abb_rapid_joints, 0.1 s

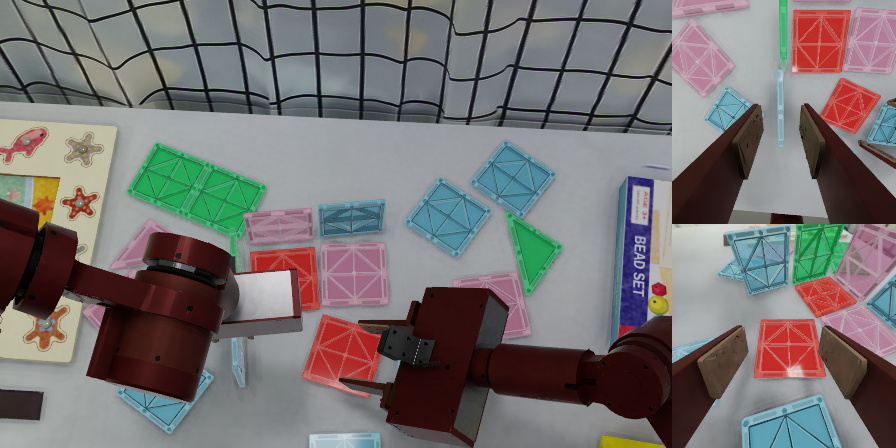R joints 144 -74 -127 -80 70 64 -48, 391 -49 51, 21 76 -61, 97 -26 0, 55. L joints -45 105 -154 96 70 60 -108, 398 84 101, 14 2 -99, 15 -99 0, 27. Camera 149 -34 917, 41 2 -91, 6 -100 0
T_ROB_R: MoveAbsJ [143.6,-74.0,-126.7,-80.4,69.7,63.9,-48.2], vmax, fine, tool0;
T_ROB_R: g_MoveTo 55.3;
T_ROB_L: MoveAbsJ [-45.4,104.8,-154.1,95.5,70.2,59.9,-108.5], vmax, fine, tool0;
T_ROB_L: g_MoveTo 27.3;

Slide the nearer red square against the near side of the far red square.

T_ROB_R: MoveAbsJ [144.5,-73.9,-126.8,-80.5,69.3,65.0,-47.7], vmax, fine, tool0;
T_ROB_L: g_MoveTo 26.6;
